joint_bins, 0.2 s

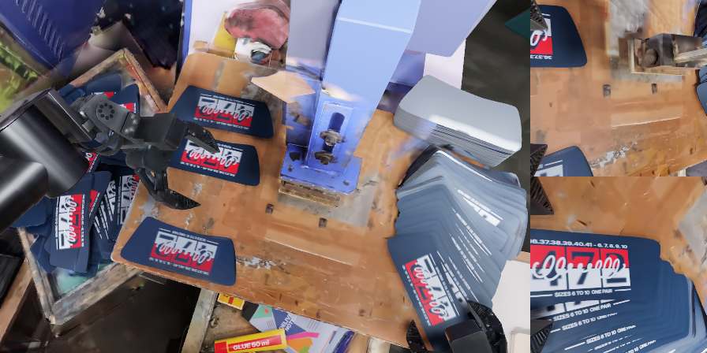R joints 51 -25 -6 -140 11 38 19, 261 -277 19, 62 14 -77, 51 -81 27, 97. L joints -19 53 -31 -99 5 11 -69, 394 180 71, -2 -64 -77, -100 7 -4, 101. Camera 171 25 841, 31 7 -95, 23 -97 0

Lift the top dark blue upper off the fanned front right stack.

126 128 129 129 128 129 129 214 158 150 139 67 131 158 153 255
